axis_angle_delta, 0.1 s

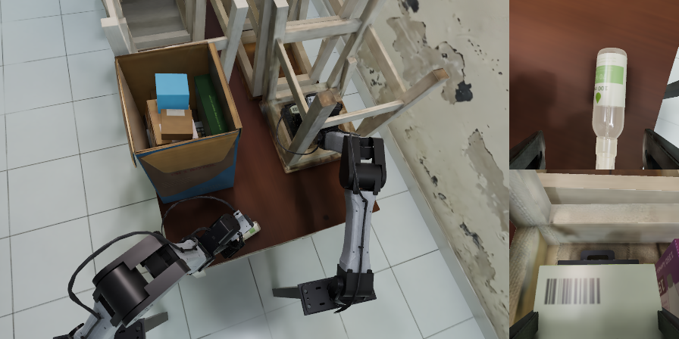R 626 -394 114, 80 12 -59, 14 -99 -1, 69. L 229 -63 110, 29 -50 -82, -88 -48 -2, 64. Camera 61 13 1082, 35 -17 -92, -19 -97 11

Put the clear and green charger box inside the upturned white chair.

right position: 0.3 -0.2 -2.3; rotation: -0.17 0.76 -0.63 1.6; gripper: 6.4
left position: -0.2 -1.5 -0.6; rotation: -0.59 0.01 -0.81 4.2; gripper: 6.5
